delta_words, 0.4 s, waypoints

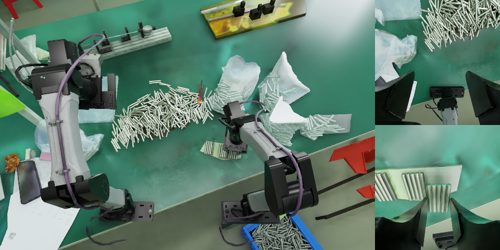R 170 868 333, 10 97 20, 97 -6 -22, 36. L -286 603 387, 1 88 48, 100 -1 -2, 87. Camera 913, -2 89 46, 100 2 0

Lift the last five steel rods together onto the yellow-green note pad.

R right 16 down 11 away 18 tipaway 5 ccw 3 tipleft 3 close 7 L right 0
